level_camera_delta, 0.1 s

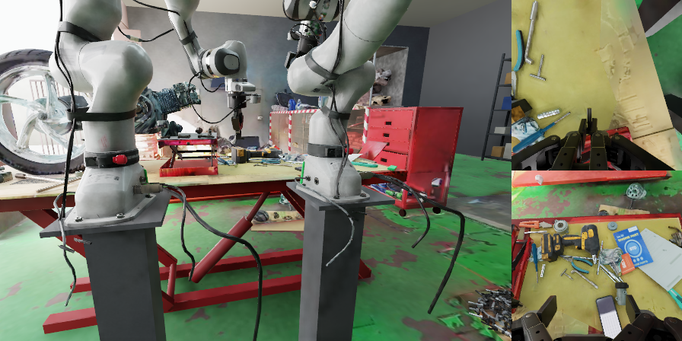R 190 -150 1108, -12 89 44, 98 2 22, 90. L -73 84 1030, 2 100 8, -13 8 -99, 10. Camera 233, 0 22 98, 100 0 0

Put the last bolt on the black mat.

L448444491509493500490
